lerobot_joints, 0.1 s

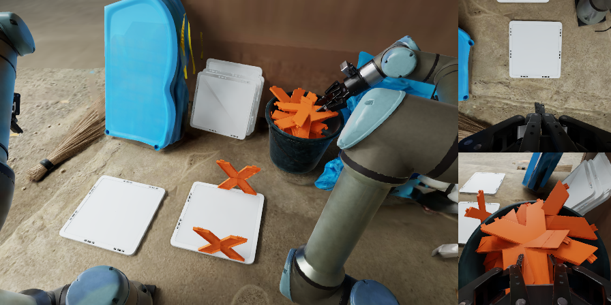R joints 64 -69 77 -81 -54 64, 641 -295 279, 5 64 -77, 100 -9 0, 41. L joints 115 -95 87 -82 -90 -53, 349 624 389, 0 0 -100, -98 19 0, 0. Camera -126 4 853, 67 4 -74, 6 -100 0
{"right_j1.pos": 64.0, "right_j2.pos": -68.9, "right_j3.pos": 77.3, "right_j4.pos": -81.5, "right_j5.pos": -53.6, "right_j6.pos": 64.0, "right_grip.pos": 47, "left_j1.pos": 115.5, "left_j2.pos": -95.4, "left_j3.pos": 86.9, "left_j4.pos": -82.2, "left_j5.pos": -90.4, "left_j6.pos": -52.6, "left_grip.pos": 0}

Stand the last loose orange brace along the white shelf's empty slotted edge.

{"right_j1.pos": 64.2, "right_j2.pos": -69.4, "right_j3.pos": 75.9, "right_j4.pos": -80.3, "right_j5.pos": -54.1, "right_j6.pos": 64.7, "right_grip.pos": 30, "left_j1.pos": 115.5, "left_j2.pos": -95.4, "left_j3.pos": 86.9, "left_j4.pos": -82.2, "left_j5.pos": -90.4, "left_j6.pos": -52.6, "left_grip.pos": 0}
